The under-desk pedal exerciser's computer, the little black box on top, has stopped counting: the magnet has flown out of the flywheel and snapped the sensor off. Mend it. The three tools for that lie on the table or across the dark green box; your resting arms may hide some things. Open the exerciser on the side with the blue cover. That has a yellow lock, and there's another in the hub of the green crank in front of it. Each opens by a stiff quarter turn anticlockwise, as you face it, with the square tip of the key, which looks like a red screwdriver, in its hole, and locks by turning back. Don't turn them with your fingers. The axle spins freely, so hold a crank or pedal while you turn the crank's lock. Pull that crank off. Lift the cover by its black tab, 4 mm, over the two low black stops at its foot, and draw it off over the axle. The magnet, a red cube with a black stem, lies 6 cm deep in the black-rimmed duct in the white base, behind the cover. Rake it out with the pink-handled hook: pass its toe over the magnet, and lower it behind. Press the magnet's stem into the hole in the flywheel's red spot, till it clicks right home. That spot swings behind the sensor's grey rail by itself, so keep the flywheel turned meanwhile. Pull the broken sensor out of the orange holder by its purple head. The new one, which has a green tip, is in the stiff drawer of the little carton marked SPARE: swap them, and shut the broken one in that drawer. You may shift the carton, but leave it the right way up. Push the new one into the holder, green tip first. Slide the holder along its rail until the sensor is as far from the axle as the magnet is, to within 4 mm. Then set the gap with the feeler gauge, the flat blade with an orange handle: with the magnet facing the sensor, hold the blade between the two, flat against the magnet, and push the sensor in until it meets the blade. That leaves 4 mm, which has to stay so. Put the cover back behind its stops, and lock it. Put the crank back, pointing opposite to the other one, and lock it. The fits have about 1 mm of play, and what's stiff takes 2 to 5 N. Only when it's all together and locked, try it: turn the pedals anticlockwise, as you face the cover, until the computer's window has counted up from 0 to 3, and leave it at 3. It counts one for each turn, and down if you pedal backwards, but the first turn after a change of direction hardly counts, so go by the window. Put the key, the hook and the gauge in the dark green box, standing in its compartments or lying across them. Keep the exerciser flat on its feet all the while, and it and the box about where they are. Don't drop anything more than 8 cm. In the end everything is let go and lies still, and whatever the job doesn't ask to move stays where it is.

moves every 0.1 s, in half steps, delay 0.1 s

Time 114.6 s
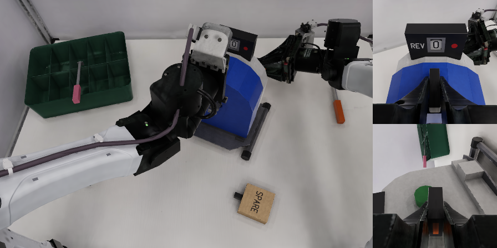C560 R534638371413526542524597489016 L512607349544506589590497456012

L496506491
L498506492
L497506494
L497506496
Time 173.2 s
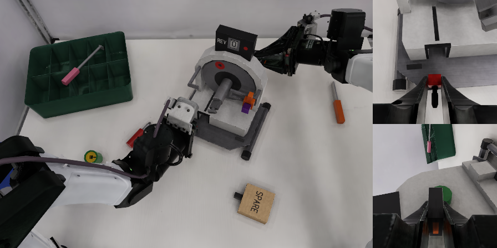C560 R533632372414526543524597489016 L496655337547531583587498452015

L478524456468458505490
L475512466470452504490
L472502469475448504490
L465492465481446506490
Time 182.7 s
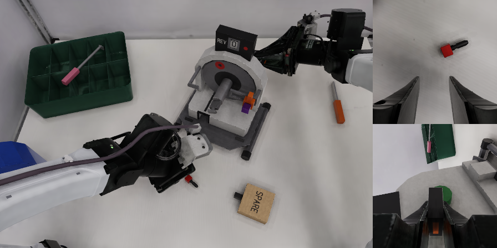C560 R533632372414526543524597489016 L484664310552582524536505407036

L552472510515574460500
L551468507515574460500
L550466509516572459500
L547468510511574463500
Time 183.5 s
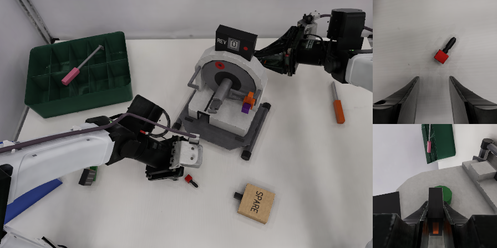C560 R533632372414526543524597489016 L487666311565575489481503402036

L533474493494568460500
L533468493493564451500
L535460494491558445500
L538454498490550440500
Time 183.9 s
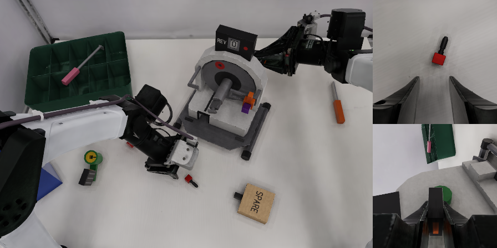C560 R533632372414526543524597489016 L488668311565569467454501411036

L540448501491540438500
L537450500493526446500
L531452497494514456500
L529454497497506464500
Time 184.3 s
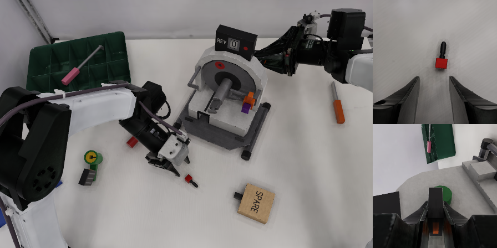C560 R533632372414526543524597489016 L489666311567557453440506420036

L529458505498500470500
L528462511499498472500
L529464514498496474500
L526466514497496476500
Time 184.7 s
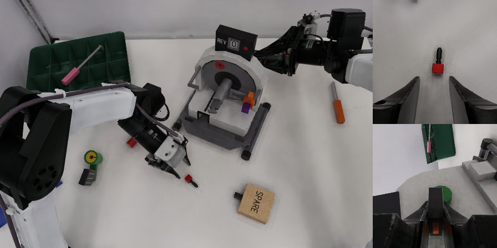C560 R533632372414526543524597489016 L490665310569554452438508422036

L522472510497496480500
L517480502494498485500
L511490497493498492500
L506496497496498495500
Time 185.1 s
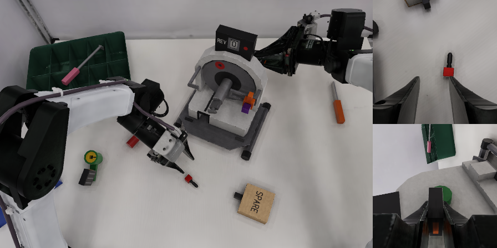C560 R533632372414526543524597489016 L493661312573549452440513421036

hold
hold
L498504499
L498506499
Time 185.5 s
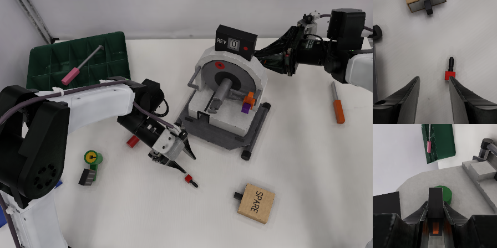C560 R533632372414526543524597489016 L493660312574547452441514421036

L498506499
L498506499
L496506498
L497504496
L497504496
hold
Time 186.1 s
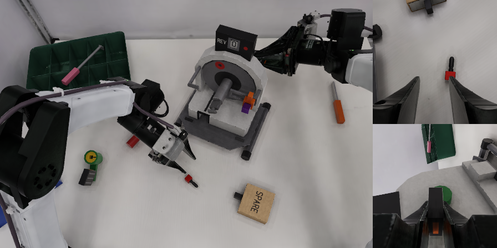C560 R533632372414526543524597489016 L493661312575547453441513420036

hold
hold
L498510495498506504500
L500520488496508507500
L500530484494512511500
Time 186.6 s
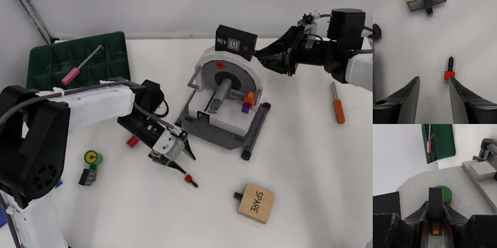C560 R533632372414526543524597489016 L493662311574547452441511420036

L501534482496514511500
L500522488500514509500
L499510493502512505500
L498502499505508503500
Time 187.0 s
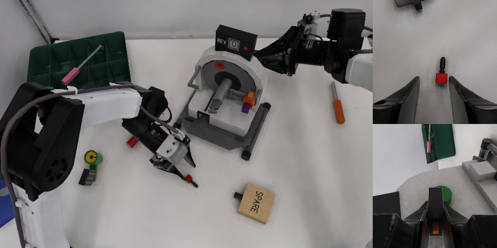C560 R533632372414526543524597489016 L493666309570547447438505422036

L499500502505508503500
L499502502504506502500
L499502502504506502500
L500502500504506502500
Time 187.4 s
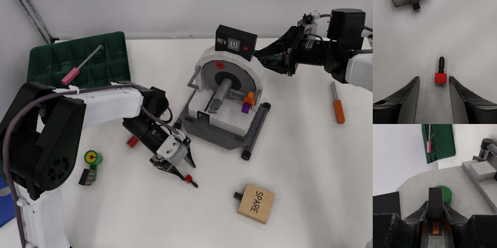C560 R533632372414526543524597489016 L493666309570548447437506423036

hold
L498512495498504504500
L498522492493502505500
L496530491490500506500
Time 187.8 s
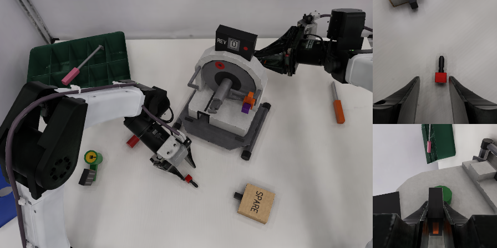C560 R533632372414526543524597489016 L492667309568549445435505424036

L494532490487500507500
L497520494491500504500
L497510496
L501502498
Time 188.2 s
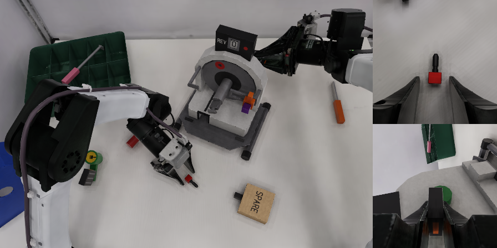C560 R533632372414526543524597489016 L492672307566548442434499425036

L500500500
hold
L500502500
L501502498500498500464
L501502498500498500464
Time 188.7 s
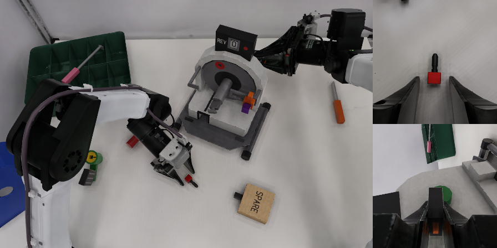C560 R533632372414526543524597489016 L492672307566548442434499425025

L500502500500498500476
L500502500500498500486
L501502498500498500486
L501502498500498500486
L505470507509498496490
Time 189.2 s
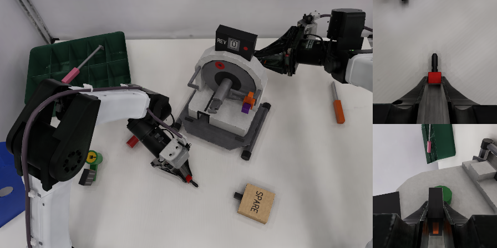C560 R533632372414526543524597489016 L492672307566548442434499424015

L507440515519498490490
L508422523526486494490
L507408529529476497490
L503420527521462503490
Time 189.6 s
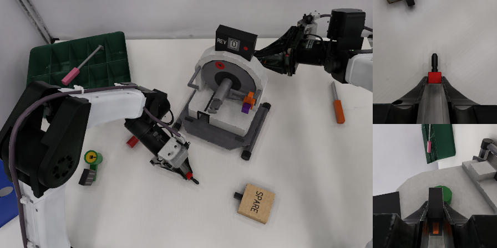C560 R533632372414526543524597489016 L492665308569551449438507422015

L503438529512452507490
L502454526503446506490
L503456527500442504490
L506446531500440496490
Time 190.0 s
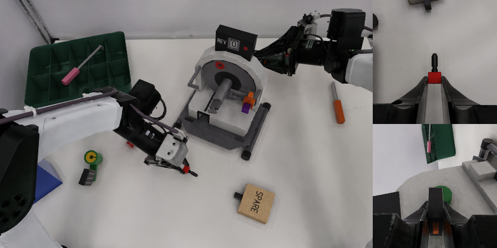C560 R533632372414526543524597489016 L491658309576556467456507411015

L510436533500440491490
L511434534500438488490
L515432535501438489490
L514438537501438494490
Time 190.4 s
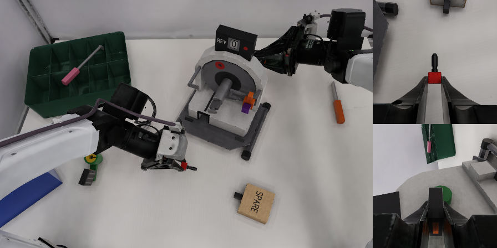C560 R533632372414526543524597489016 L490651309583554488482505402015

L514440542503438499490
L512440545504436500490
L509442546504434500490
L504440543503434495490
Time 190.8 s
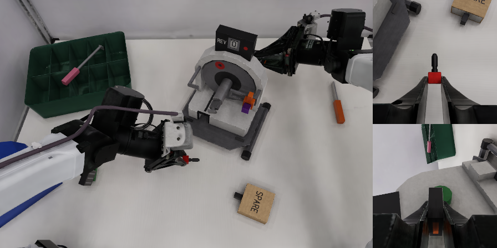C560 R533632372414526543524597489016 L492645311582556508507504400015

L501436544505432491490
L500432546506432485490
L500428546505432482490
L503428549505432482490
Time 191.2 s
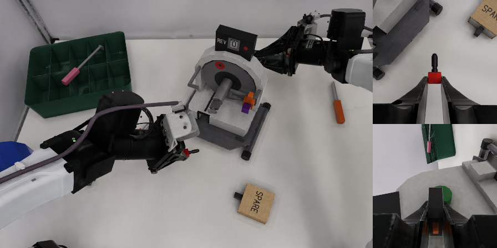C560 R533632372414526543524597489016 L492639313577556529534503406015

L505428553503432486490
L506428556504432489490
L509418559507430488490
L507412558508430489490
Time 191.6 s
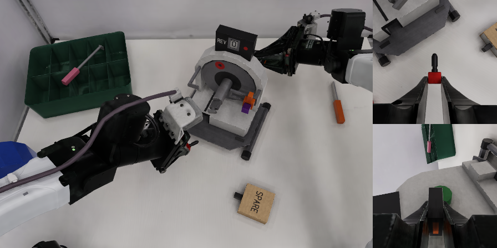C560 R533632372414526543524597489016 L493634316568556548557501418015

L502418554508428489490
L499424552508428489490
L495424550509428487490
L505432571511438488490
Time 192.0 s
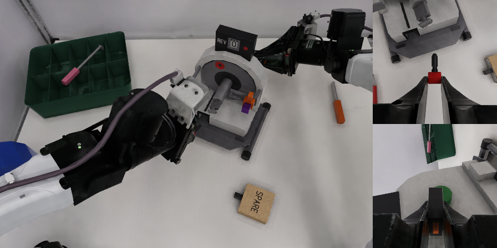C560 R533632372414526543524597489016 L495626320553555565577500436015

L515438590512446486490
L516448591513460489490
L521460596512470491490
L521460598512480491490
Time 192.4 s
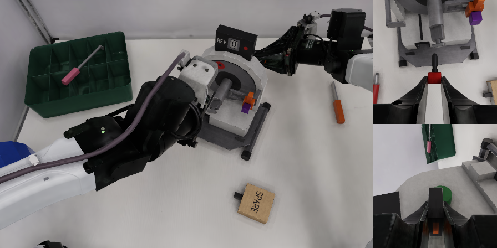C560 R533632372414526543524597489016 L499624328542554573586500450015

L525456596513484489490
L526462590514488487490
L528462574516492488490
L529460568517496486490
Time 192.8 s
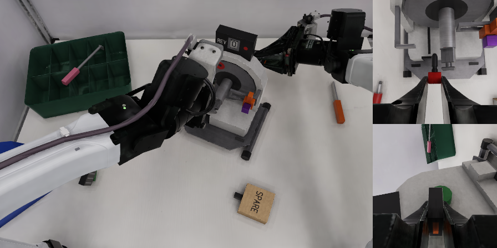C560 R533632372414526543524597489016 L501626338537555574589501455015

L526454560517496486490
L524452556517496486490
L521452553517496486490
L521452553517498489490
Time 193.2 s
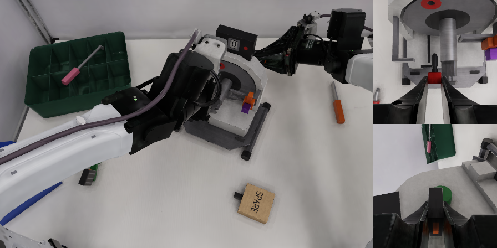C560 R533632372414526543524597489016 L504627342538555575589500455015

L520456552517498489490
L518456551517498489490
L519454549517498489490
L517452548517498489490
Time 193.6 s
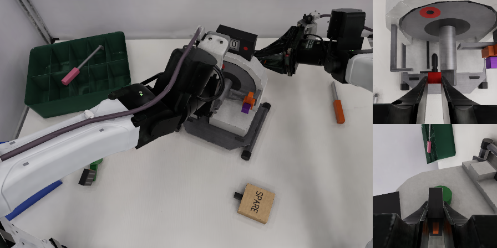C560 R533632372414526543524597489016 L505628344538555574589500455015

L514450544517496489490
L511450538517496489490
L510450535517496489490
L509452534517498489490
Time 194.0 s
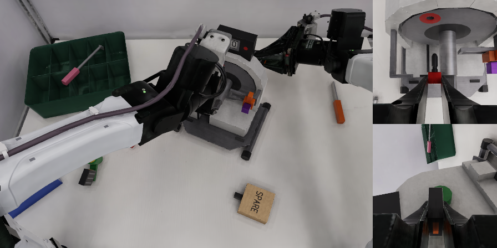C560 R533632372414526543524597489016 L506628345538555575589500455015

L509452534517498489490
L508456532515498490490
L506466522511498492490
L505482512506498497490
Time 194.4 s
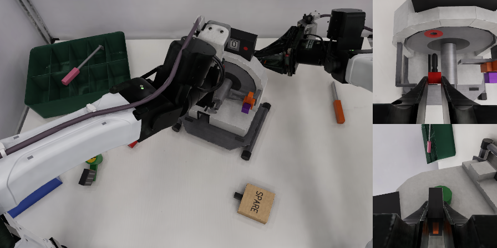C560 R533632372414526543524597489016 L507622349540548578590498456015

L501498503
L498506499
L496506498
L496504498
